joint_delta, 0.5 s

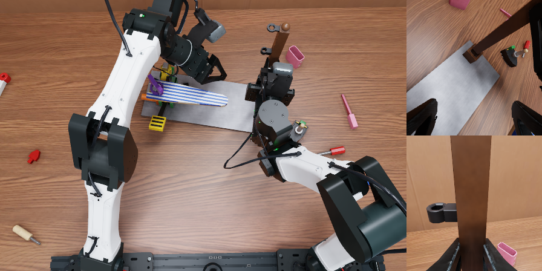R joints 27 99 39 60 37 2, 444 -141 205, 98 -17 -1, -17 -98 -1, 20. L joints -18 132 127 -68 41 25, 450 -5 180, 1 -70 -71, -76 -47 45, 69. Camera 27 32 912, 33 -1 -95, -2 -100 0

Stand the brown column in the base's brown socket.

R502513496504500500480 L500500500500500500501
